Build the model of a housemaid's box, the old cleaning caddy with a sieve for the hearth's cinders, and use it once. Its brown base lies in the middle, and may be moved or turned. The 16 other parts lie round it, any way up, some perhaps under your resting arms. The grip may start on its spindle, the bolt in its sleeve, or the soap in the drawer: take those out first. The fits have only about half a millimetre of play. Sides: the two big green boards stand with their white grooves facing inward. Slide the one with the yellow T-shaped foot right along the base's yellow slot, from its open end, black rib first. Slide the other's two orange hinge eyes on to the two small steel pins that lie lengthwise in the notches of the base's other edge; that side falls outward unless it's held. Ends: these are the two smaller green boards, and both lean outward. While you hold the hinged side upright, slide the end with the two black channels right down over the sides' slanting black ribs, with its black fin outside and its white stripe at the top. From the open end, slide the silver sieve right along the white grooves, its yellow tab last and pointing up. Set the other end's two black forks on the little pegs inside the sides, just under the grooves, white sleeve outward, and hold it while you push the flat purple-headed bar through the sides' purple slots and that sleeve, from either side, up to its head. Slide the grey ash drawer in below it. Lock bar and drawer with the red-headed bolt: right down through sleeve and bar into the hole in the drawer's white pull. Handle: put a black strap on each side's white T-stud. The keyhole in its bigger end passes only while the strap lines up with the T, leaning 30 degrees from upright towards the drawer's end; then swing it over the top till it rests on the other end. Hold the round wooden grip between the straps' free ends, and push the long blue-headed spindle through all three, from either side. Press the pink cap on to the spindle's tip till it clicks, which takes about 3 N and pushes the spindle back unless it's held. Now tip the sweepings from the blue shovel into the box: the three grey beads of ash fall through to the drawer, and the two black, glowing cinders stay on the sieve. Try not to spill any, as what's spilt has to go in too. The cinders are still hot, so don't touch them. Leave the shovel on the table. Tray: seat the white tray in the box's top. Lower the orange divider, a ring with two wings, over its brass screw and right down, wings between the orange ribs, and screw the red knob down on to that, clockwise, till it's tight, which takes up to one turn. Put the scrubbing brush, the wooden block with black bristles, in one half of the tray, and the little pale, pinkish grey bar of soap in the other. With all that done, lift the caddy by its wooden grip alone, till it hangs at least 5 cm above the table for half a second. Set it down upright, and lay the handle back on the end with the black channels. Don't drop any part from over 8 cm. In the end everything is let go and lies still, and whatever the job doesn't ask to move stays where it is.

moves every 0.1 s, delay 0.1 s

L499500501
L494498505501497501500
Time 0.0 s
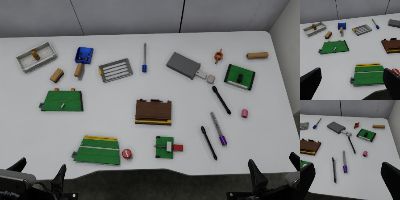C567 R574650276484547587599502517100 L432659274513552584599501484100

L488496510502494502500
L481493517503490503500
L475490523503487503500
L470488528504485505500
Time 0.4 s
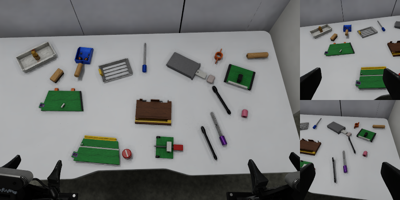C567 R574650276484547587599502517100 L428657277506550586599505490100

L467486532506485507500
L466483535508485509500
L468481538509487511500
L472479540510491512500
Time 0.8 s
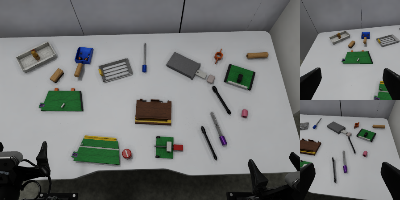C567 R574650276484547587599502517100 L418652287488544589599514507100

L479480543510496513500
L489482545510501513500
L499486547509506513500
L510492547507511512500
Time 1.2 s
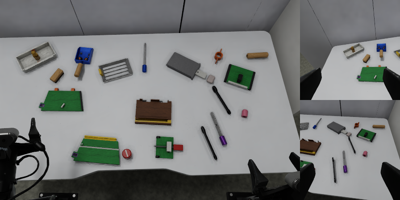C567 R574650276484547587599502517100 L411645301478533592595528513100

L522501546505516510500
L533510543502521507500
L543520538499525504500
L550529531495528500500
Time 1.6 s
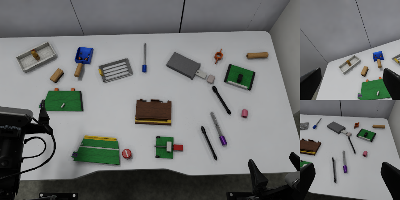C567 R574650276484547587599502517100 L417646315491527596592539498100

L553537522491531497500
L556543511487532493500
L558548499483533491500
L554549489480530489500
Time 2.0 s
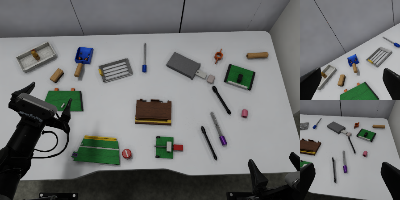C567 R574650276484547587599502517100 L434657323522535591586537465100

L547545483480526488500
L540540478480522488500
L534534476481519489500
L527527477483515491500
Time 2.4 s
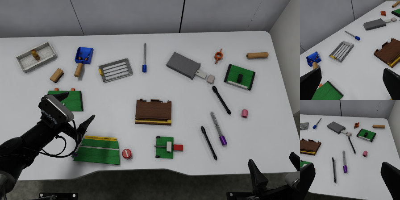C567 R574650276484547587599502517100 L449671318551549571574517435100

L520521480486511492500
L512514486490507494500
L506509492494503496500
L503505496496501498500
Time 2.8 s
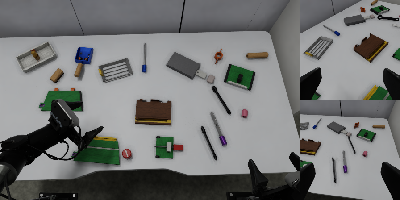C567 R574650276484547587599502517100 L455676313563553557565503424100

L501504497497499498500
L501504498497499498500
L501503498
L501503498
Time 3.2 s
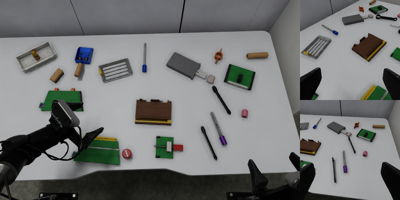C567 R574650276484547587599502517100 L455677313564553556565502424100

L501503498
L501503498
L501503498
L501503498
L501503498
L501502499
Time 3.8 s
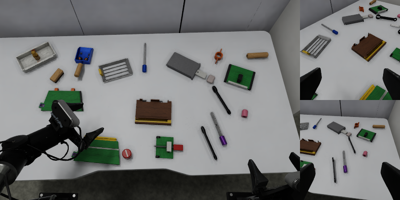C567 R574650276484547587599502517100 L455677312564553556565501424100

hold
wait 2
L495499511498493498500
L491498521497485496500
L486497528495480495500
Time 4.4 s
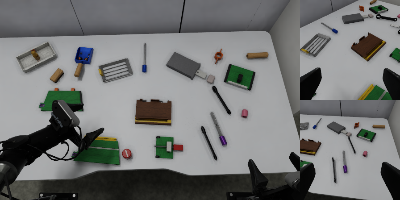C567 R574650276484547587599502517100 L455678313563554556568498426100

L483496532495477495500
L482496531495476495500
L482497529495476494500
L482498527494477494500
